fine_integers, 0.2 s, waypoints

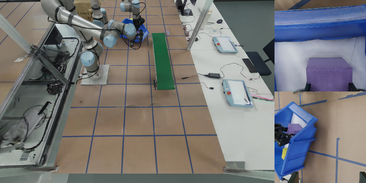R 377 -141 240, 0 67 -75, -1 -75 -67, 87. L 411 203 78, 0 0 -100, -52 -85 0, 50. Camera 433 -1118 967, -1 50 -87, 100 0 -2
37725,-14107,24038,-24136,78,4,8713,41078,20346,7839,30198,-8534,-36,5030

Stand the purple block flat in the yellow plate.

37725,-14183,24121,-24187,58,17,8755,41000,20263,8398,30161,-8557,-115,964
